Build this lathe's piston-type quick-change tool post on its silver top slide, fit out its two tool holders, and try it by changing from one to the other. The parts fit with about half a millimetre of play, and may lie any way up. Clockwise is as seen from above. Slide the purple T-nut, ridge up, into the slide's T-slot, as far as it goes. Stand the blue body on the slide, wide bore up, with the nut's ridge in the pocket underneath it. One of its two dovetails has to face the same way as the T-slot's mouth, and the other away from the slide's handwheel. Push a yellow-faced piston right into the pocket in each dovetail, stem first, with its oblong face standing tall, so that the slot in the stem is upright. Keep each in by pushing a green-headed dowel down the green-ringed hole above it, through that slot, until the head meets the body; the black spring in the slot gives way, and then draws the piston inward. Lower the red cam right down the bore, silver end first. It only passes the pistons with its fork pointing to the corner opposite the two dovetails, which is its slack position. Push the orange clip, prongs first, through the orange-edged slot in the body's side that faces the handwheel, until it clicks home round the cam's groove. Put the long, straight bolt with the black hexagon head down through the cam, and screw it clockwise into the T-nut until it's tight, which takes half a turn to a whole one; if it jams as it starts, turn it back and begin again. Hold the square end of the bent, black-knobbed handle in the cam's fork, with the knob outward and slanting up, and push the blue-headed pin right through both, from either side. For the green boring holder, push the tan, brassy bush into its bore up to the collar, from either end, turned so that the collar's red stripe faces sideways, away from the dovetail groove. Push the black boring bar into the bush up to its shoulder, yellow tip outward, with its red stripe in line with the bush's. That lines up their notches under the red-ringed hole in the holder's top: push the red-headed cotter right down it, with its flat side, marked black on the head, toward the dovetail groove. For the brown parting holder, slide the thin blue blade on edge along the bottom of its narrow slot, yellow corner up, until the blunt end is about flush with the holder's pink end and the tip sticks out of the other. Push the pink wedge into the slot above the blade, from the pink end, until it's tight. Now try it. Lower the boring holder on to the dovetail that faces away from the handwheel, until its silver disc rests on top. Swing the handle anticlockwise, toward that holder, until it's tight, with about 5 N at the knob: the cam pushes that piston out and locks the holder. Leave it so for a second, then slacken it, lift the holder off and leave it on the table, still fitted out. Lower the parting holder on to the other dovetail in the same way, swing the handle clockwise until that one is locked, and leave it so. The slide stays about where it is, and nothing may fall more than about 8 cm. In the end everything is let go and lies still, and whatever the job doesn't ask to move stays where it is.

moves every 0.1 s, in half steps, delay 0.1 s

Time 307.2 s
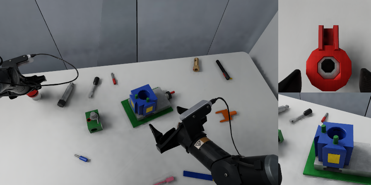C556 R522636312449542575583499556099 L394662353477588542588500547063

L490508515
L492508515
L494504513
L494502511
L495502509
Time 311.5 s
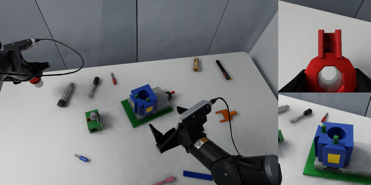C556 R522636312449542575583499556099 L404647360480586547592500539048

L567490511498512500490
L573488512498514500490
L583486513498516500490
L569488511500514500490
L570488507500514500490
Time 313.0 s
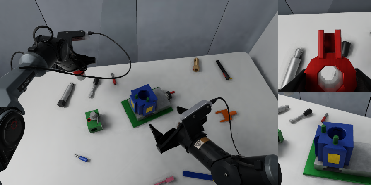C556 R522636312449542575583499556099 L447640363495588548599499511048

L566494491500514502490
L568492489500514502490
L572490487500514502490
L583488483500516502490
L566490487500512502490
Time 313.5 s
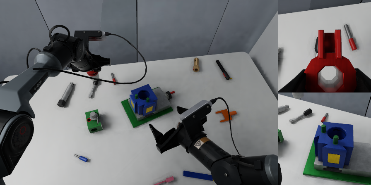C556 R522636312449542575583499556099 L461638361500588547600499501048

L565488482500512502490
L569488481500514502490
L580486476500516502490
L563490480500512502490
L564490476500512502490
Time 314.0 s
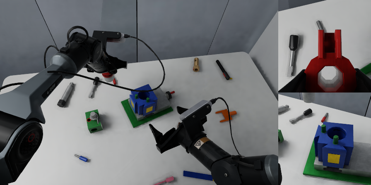C556 R522636312449542575583499556099 L476636357505588547600499490048

L566490472500514502490
L579486468500516502490
L562490476500512502490
L562490474500512502490
L565494468500514502490
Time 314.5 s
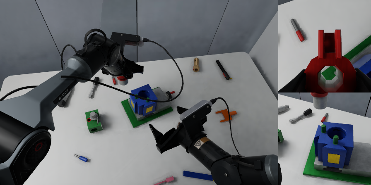C556 R522636312449542575583499556099 L489633352510589545598499481048

L574494461499516504490
L559496469501512504490
L556512471502512502490
L552526473500510502490
L552534473500512502490
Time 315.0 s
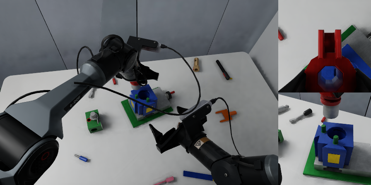C556 R522636312449542575583499556099 L501633346513589544596500472048

L548534476500510502490
L530538486500506502490
L515538496
L506540501
L504540501
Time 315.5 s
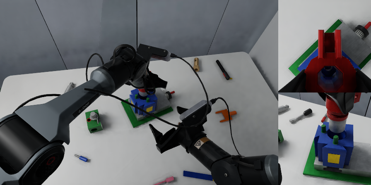C556 R522636312449542575583499556099 L507637342515589543595499468048

L504532501
L504530501
L504530501
L504530501
L504532501
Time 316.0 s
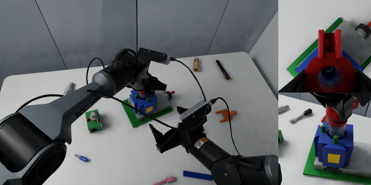C556 R522636312449542575583499556099 L507640342515589543595499468048

L504532501
L504532501
L504526501
L502520500
L502516500
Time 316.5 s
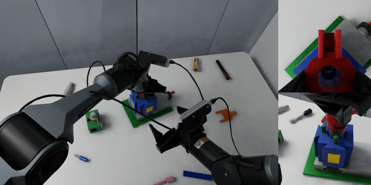C556 R522636312449542575583499556099 L507643343515589543595499468048

L502516498
L502516498
L502516500
L504512499
L504508499
L504504499
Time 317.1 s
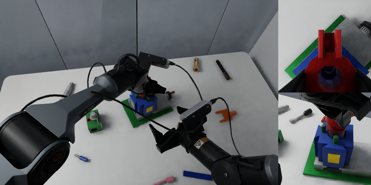C556 R522636312449542575583499556099 L507645343514589543595500468048

hold
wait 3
L500502500
L500504500
L500508500
L500510500
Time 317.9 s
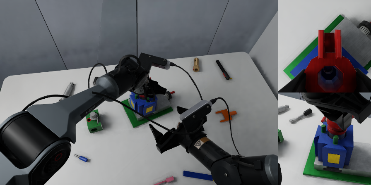C556 R522636312449542575583499556099 L507645343515589543595500468048

L500510500
L500510500
L498508500
L498508500
L500508500
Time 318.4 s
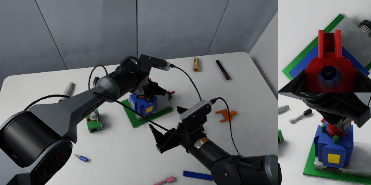C556 R522636312449542575583499556099 L507647343515589543595500468048

L500508500
L498510500
L498510500
L498510500
L498510500
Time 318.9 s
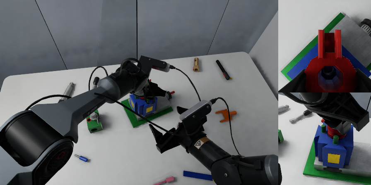C556 R522636312449542575583499556099 L507648343515589543595500467048

L498508500
L498508500
L498508500
L498506500
L498504500
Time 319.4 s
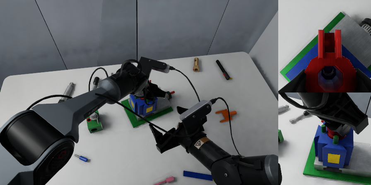C556 R522636312449542575583499556099 L507650343515589543595500467048

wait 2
L498506500
L498512500
L498516500
L498518500
L498514500
L498512500
